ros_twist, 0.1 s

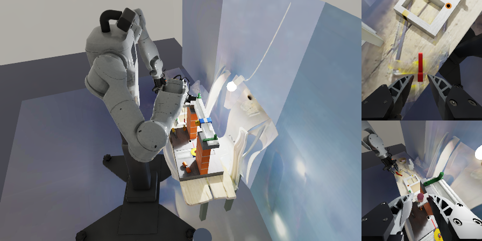R 287 61 305, 20 69 -70, 96 -28 0, 35. L 130 454 28, 19 -17 -97, -64 -77 1, 33. Camera 272 -894 1058, -1 73 -69, 100 1 0

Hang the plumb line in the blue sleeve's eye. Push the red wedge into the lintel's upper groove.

right_twist: {linear: {x: 0.000, y: 0.000, z: 0.000}, angular: {x: 0.00, y: 0.00, z: 0.00}}
right_gripper: {position: 0.031}
left_twist: {linear: {x: -0.001, y: 0.003, z: 0.002}, angular: {x: 0.00, y: 0.00, z: 0.00}}
left_gripper: {position: 0.029}
